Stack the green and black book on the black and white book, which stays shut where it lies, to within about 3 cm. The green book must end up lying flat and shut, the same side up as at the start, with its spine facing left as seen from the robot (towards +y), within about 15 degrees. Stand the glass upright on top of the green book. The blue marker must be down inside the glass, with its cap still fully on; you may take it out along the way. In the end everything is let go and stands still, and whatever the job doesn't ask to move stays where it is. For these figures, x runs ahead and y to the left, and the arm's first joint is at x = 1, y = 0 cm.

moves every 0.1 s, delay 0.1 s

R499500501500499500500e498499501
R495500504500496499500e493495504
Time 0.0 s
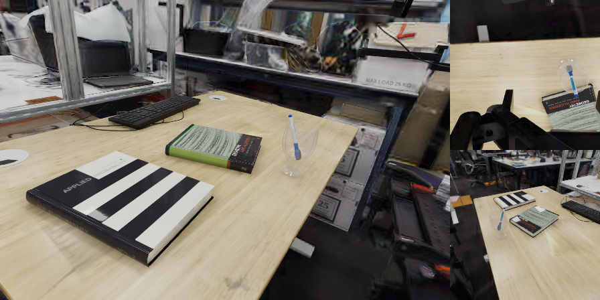C525 R590489408497599511440507420087e671408311

R490501508501492497500e485489509
R482502514502486495500e474483515
R472503521502481493500e462476522
R463506526502475492500e450471530
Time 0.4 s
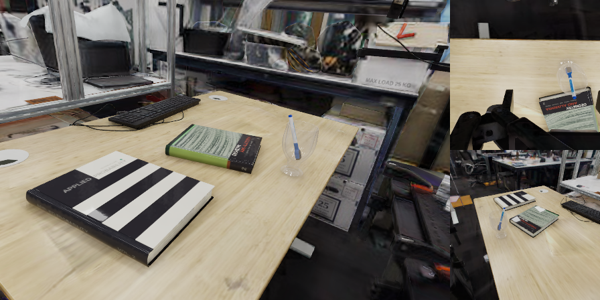C525 R588490409499599512447510416087e668407313

R453511530501471490500e438469538
R444519531499467490500e428469546
R436528531497463489500e420473552
R429538530496459489500e413479558
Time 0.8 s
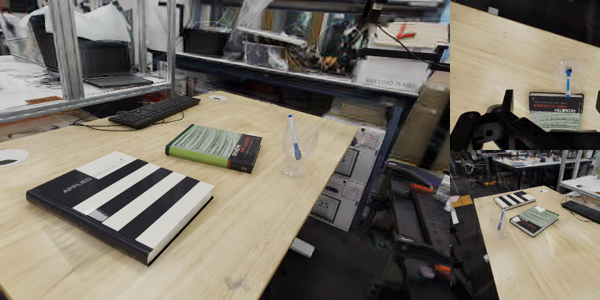C525 R576493414503599515475516404087e655400321

R423549527494456490500e409487563
R417560521492454491500e408496567
R414569514490453493500e409506570
R412577506488453496500e411517571
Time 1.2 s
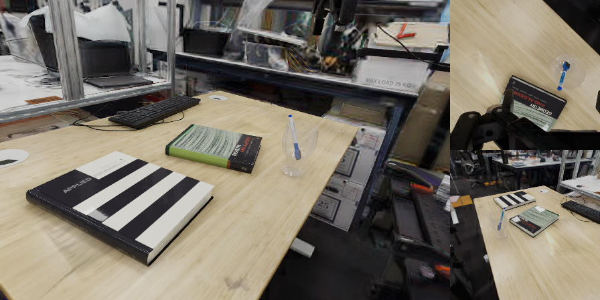C525 R555507418508599513521512403087e633396337

R412583498487453498500e416526571
R414587489486454501500e421535569
R417588481485456503500e428542566
R422586475484460506500e436548562
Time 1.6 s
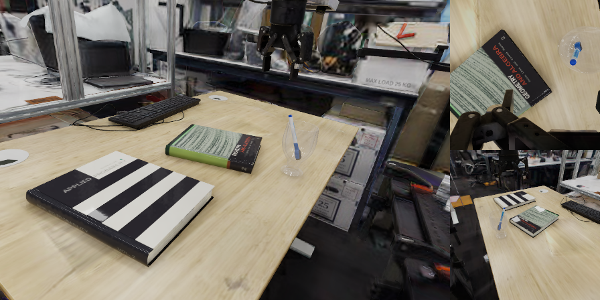C525 R532531415507600505564499423087e610402354

R428581471484463508500e444551557
R434574469485467510500e452552551
R442566469486471510500e460551544
R449556471488476510500e468547538
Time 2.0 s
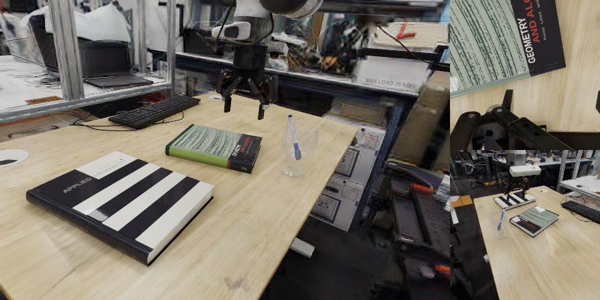C525 R514555404503600492588494454087e594414369

R457545475489481510500e476541531
R465534481491486509500e483533524
R474521489493491508500e490524518
R482510497496495506500e495514512
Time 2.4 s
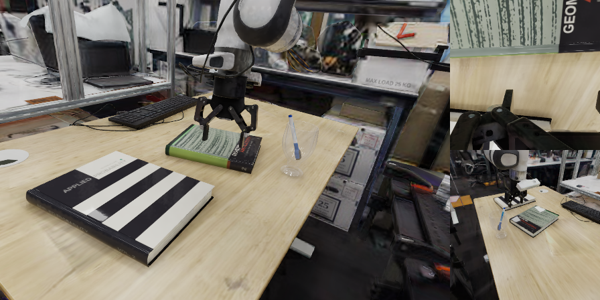C525 R504570395499598483596496473087e586425377

R487502501497498504500
R491498502498499503500
R492496502498500503500
R494497501498500503500
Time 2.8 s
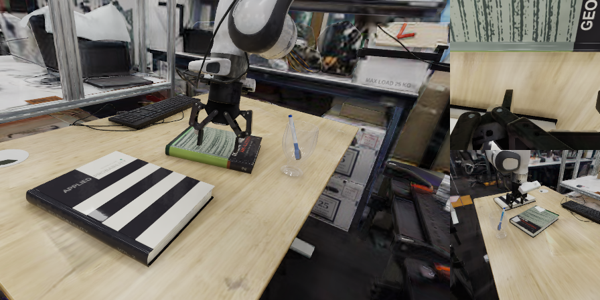C525 R501572394497598481597498475087e585428379

R495498500498500503500
R496499501
R497500501
R498500500
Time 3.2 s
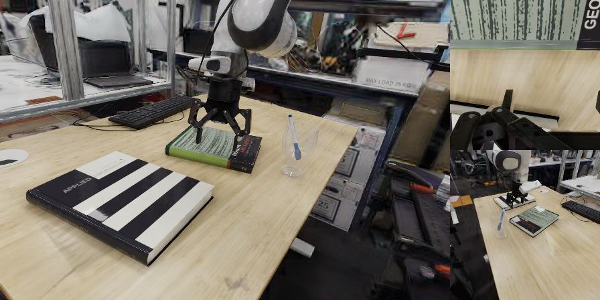C525 R500571395495598480597499476087e585428379

hold
hold
hold
hold
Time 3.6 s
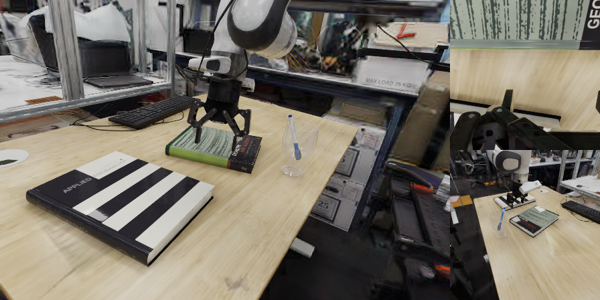C525 R500571394495598479597500476087e585428380

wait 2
R500509500
R500519500
R499532500
R499543500
R498543504501500498500
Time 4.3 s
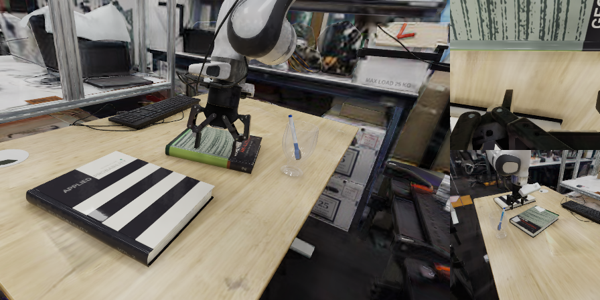C525 R500575393494597478597500475087e584431381

R498539507
R498526511503499498500
R498514514503498499500
R500505516504498499500
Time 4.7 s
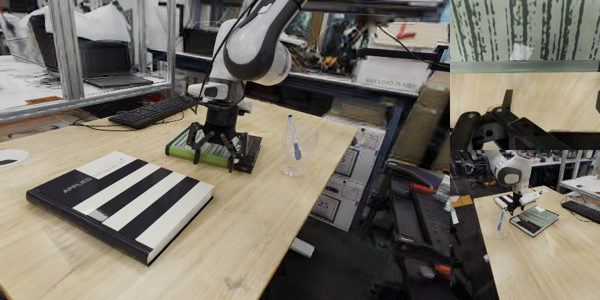C525 R500586394494597477596499473087e581438384

R502500517504497499500
R506499522504496499500
R510499526504495498500
R515499534504494498500
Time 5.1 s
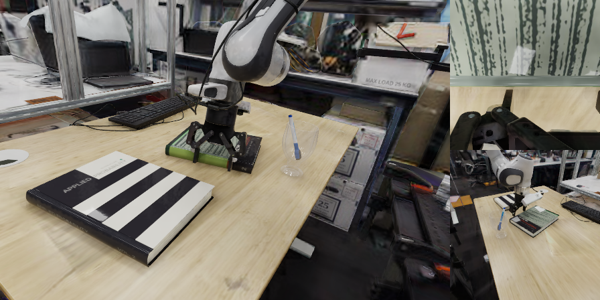C525 R500586398493597478597501474087e581439385

R519499540504493497500
R522499547504491497500
R524499554505491496500
R521500548504492496500
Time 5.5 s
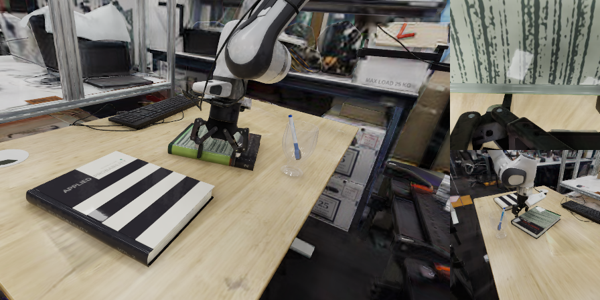C525 R502585405494598480598502479087e582439386

R520501545504493496500
R517502540504494496500
R516503537504494496500
R515503535504494496500
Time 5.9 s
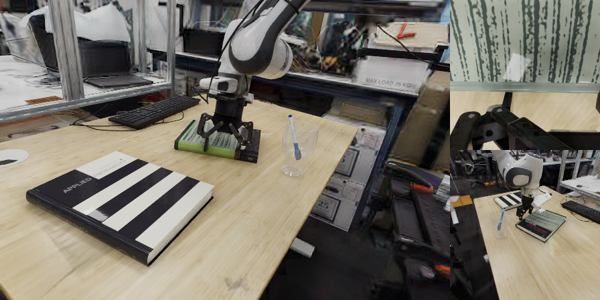C525 R505585414495598481599502485087e585440389

R514504531504495496500
R513504529504496496500
R513504528504496496500
R513505528504496496500
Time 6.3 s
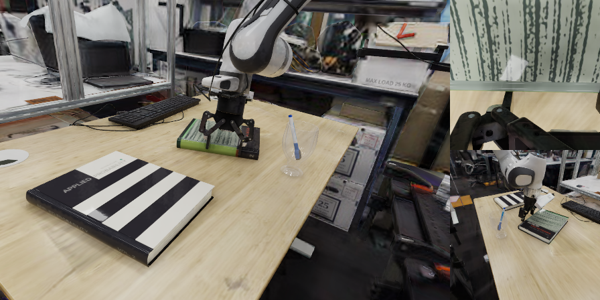C525 R506584418496598482599502487087e586440390

R513505528504496496500
R513505529504496497500
R513504528503497497500
R513504526503497496500
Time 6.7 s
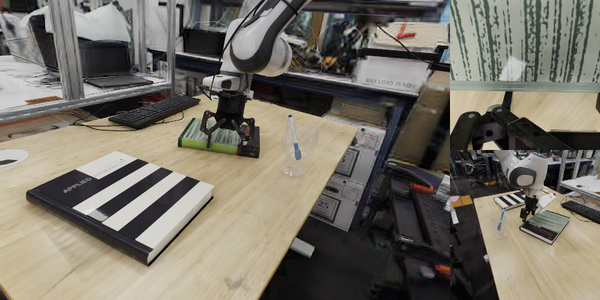C525 R507585420496598482599502489087e586441391

R512504523503498496500
R511504520503498496500
R510504518503498496500
R510504518503498496500
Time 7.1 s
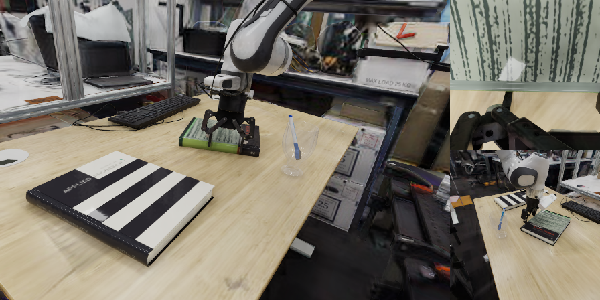C525 R507585422496598482599502490087e586441391

R510504518503498496500
R509504516503499497500
R508504514502500497500
R507503511
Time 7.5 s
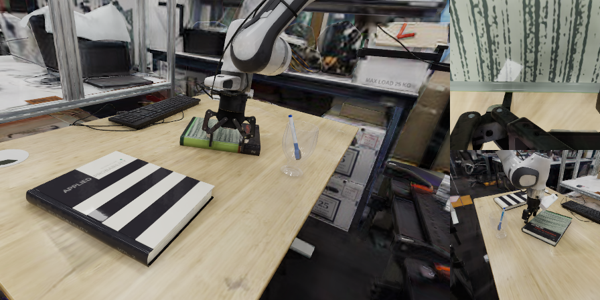C525 R508585424498599483600501492087e586442392

R506503508
R504502506
R503501504
R503501503
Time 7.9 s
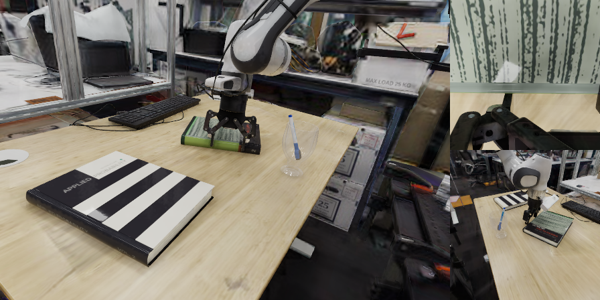C525 R509585426499599484600500492087e586442392

R503501502
R502501502
R502501501
R502501501
R502501501
R502501501
R502501501
R502501501
R502501501
R502501501
R502501501
R502499496
R501496490
R501487485
R500477480
R498466480501503500500
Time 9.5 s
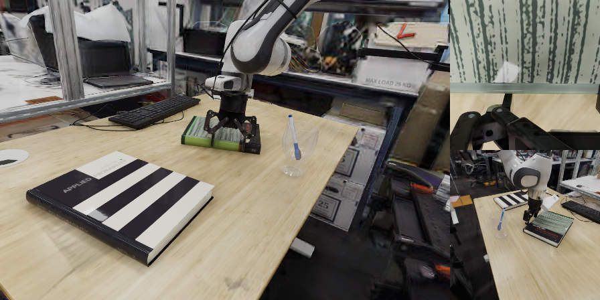C525 R509585426499599484600500492087e586442392

R496456480500506500500
R493454483499510500500
R491456485498514500500
R487467488496519501500
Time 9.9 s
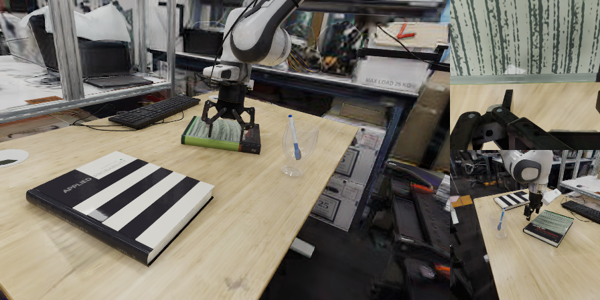C525 R507578428497599487599501487087e587438390

R483478491495523502500
R479486495495526502500
R475491500495528503500
R471494503495529503500
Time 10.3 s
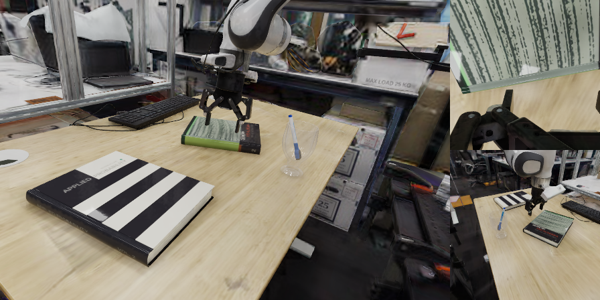C525 R503572431493599486594502466087e588436389

R468497504495529503500
R465500505495529504500
R463500505495529504500
R463500506496528504500
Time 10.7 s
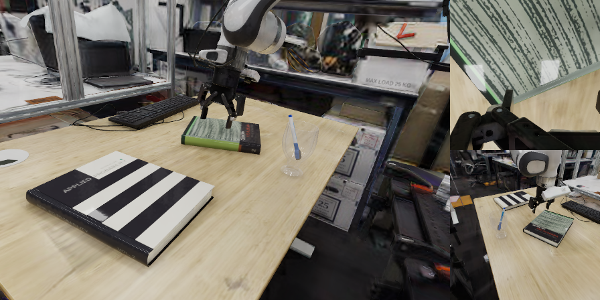C525 R497571436487598486581503442087e586439390

R462500507496528505500
R461500508497529505500
R460500509497530505500
R461500509497530505500
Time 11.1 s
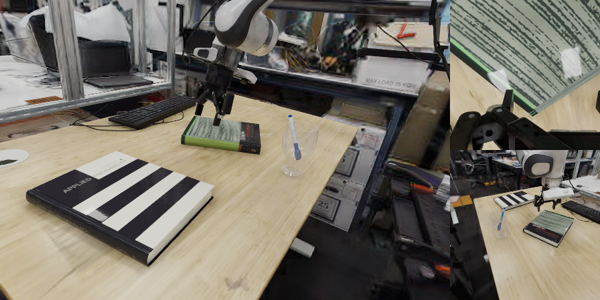C525 R490571442481598489563503422087e583444390

R461500509497529505500
R461500509496529506500
R461500509496529506500
R461500510497529506500
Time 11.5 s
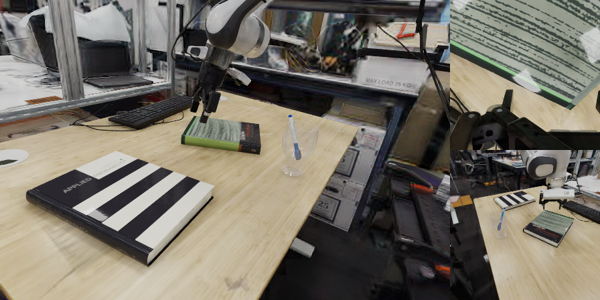C525 R483571448476597493539503408087e579449389

R463500509497527505500
R468500504497521505500
R470499501497518505500
R473499500497516504500
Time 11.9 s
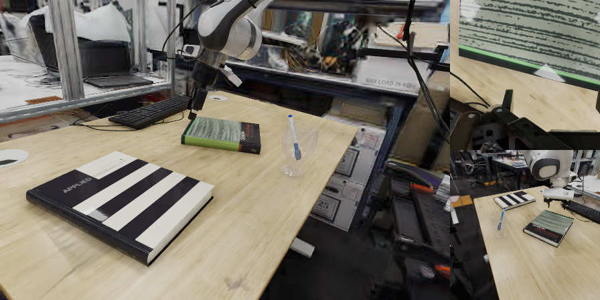C525 R476571453473596498517503401087e576455388

R476499500498515504500
R477499498498513504500
R480499494498510504500
R481499494497510504500
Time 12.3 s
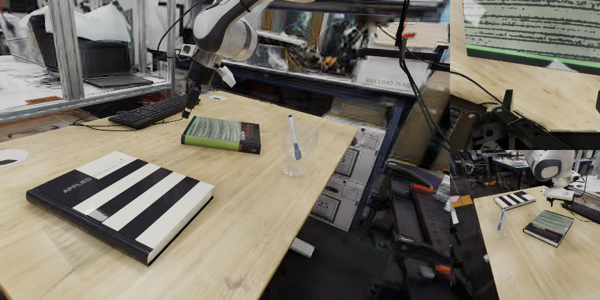C525 R473572456471596501505502400087e574459388

R481498495497510503500
R481498496498511503500
R482499494498509503500
R484499490497507503500
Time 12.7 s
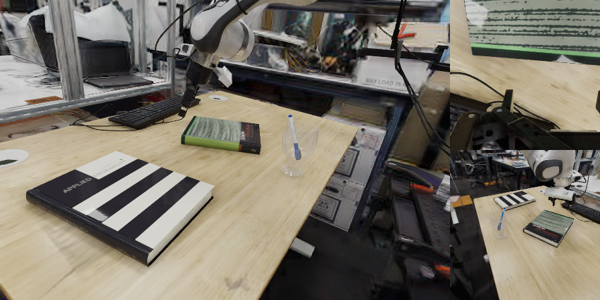C525 R471571458470595503497503400087e573461387

R486499488497505503500
R489499489497504503500
R490498489497503502500
R490498488497503502500
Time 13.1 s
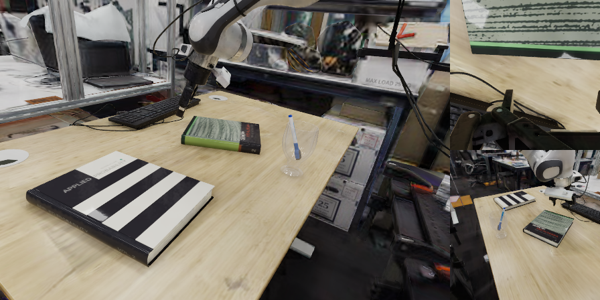C525 R469572458470595504494502400087e572462387

R491498489498502502500
R494499492
R498499496
hold
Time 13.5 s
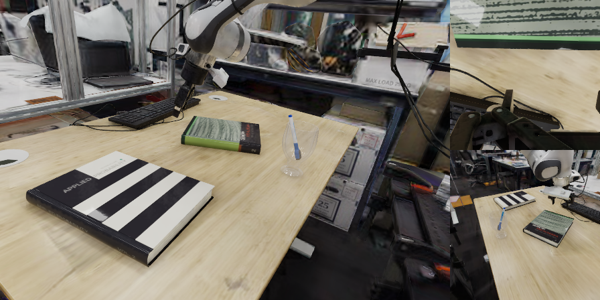C525 R467571455468595502492500400087e571462386

R502500502
R502499502
hold
hold
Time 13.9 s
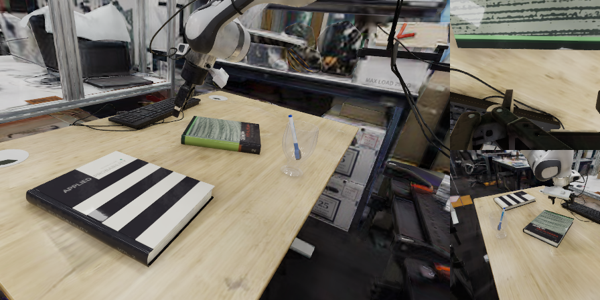C525 R467571456468595502492500400087e571462386

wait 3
R501509499
R500519499500500501500
R499533499
R498544499500500503500
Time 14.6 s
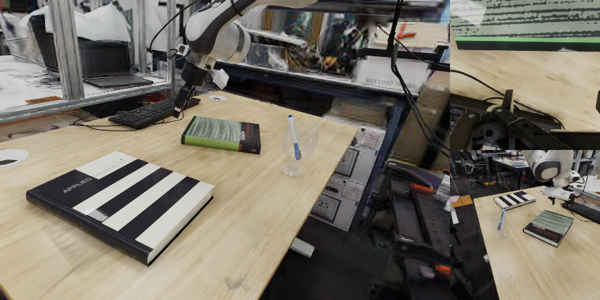C525 R467573456468595503492500400087e571464386

R497543500
R496536501500499502500
R498522503500498500500
R499509503500498498500
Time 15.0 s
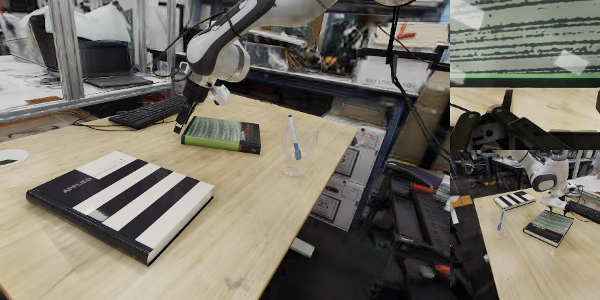C525 R469585455468595503490500400087e571470387

R501501504500498496500
R505498503500498494500
R511499501499498493500
R516499498499497492500
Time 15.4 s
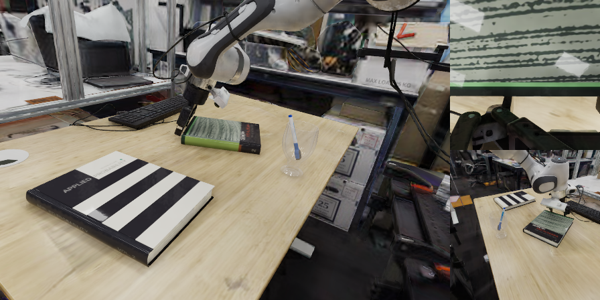C525 R470587456470595503490500400087e571472387

R526499495499497491500
R536498493499496490500
R549497492499495490500
R560497490499495490500
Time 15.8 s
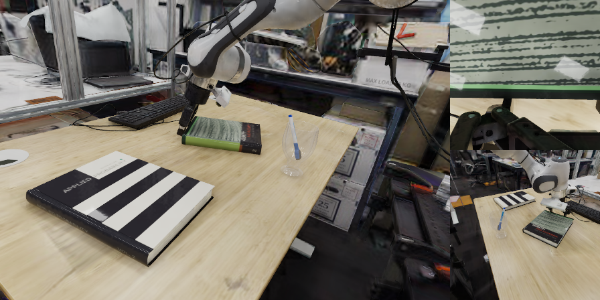C525 R473586456472596503491500400087e571470387

R567498489499494492500
R571499489499494493500
R572499488499494494500
R573500487499495495500
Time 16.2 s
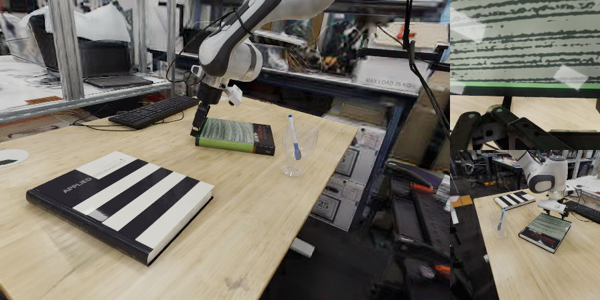C525 R484586455476597503493501400087e573460388

R571500486498495496500
R570500486498496496500
R568499485498496496500
R566498486498497497500
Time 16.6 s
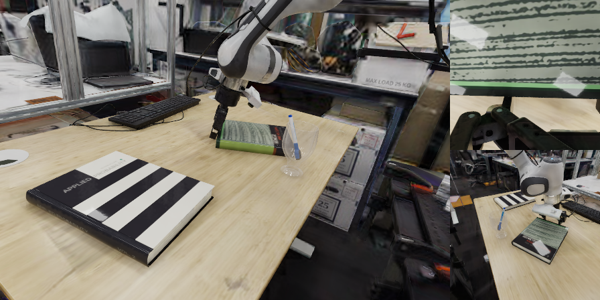C525 R501586455478597503495502400087e579450390

R564498486498497498500
R563497486498497498500
R563497487497497498500
R562497487498497498500
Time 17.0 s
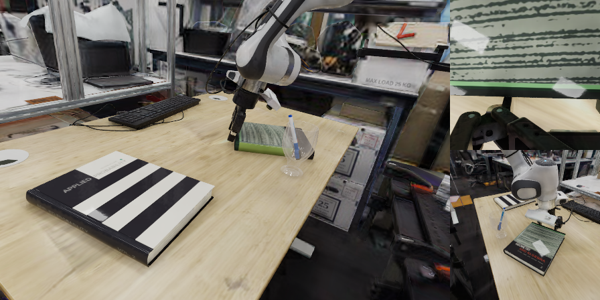C525 R514586454478598503495502400087e585444392

R562497488498498498500
R561497488498498498500
R560497488498498499500
R560497489498497499500
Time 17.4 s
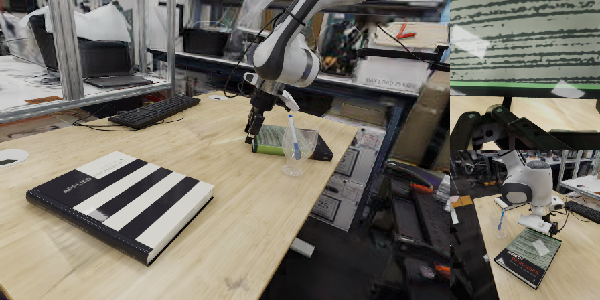C525 R528586454479598502495501400087e591439394

R560497489498497499500
R557497490498498499500
R545497490
R540496491
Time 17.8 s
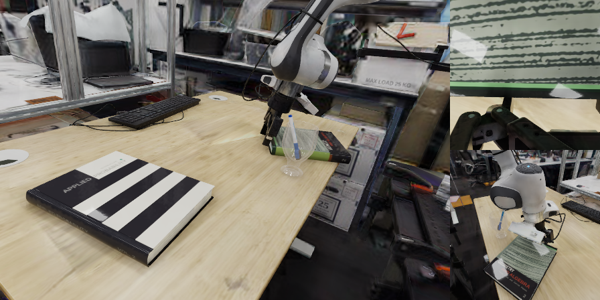C525 R543586453479598501495501400087e599435396

R535496491
R533497492
R531498492
R527499493
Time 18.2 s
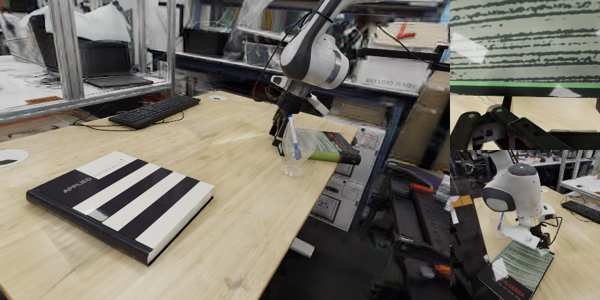C525 R548586452479598501495500400087e603433397

R525499493
R523499494
R523499494
R523499494
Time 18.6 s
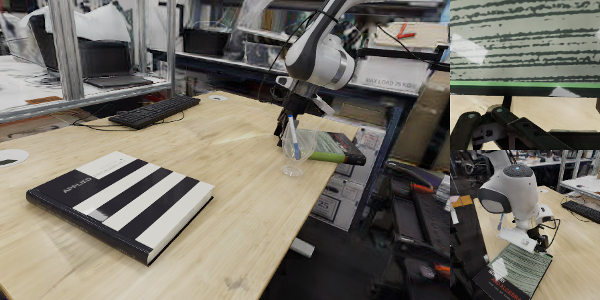C525 R552586452479598501495500400087e605432397

R524499495
R522499495
R520499495
R516499495
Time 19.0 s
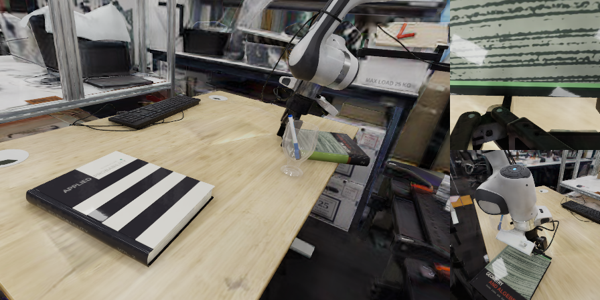C525 R555586451479598501496500400087e606431398

R514499496
R513499496
R513499496
R512500496
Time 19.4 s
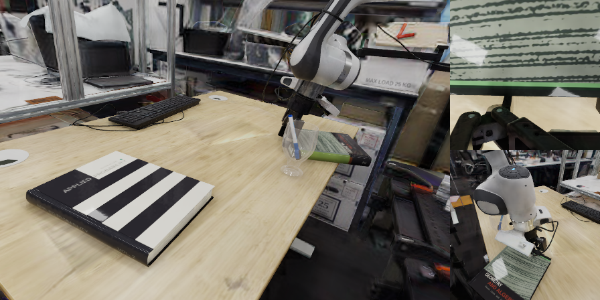C525 R556585451479598501496500400087e607431398

R511500496
R508500497
R506500498
R502500499
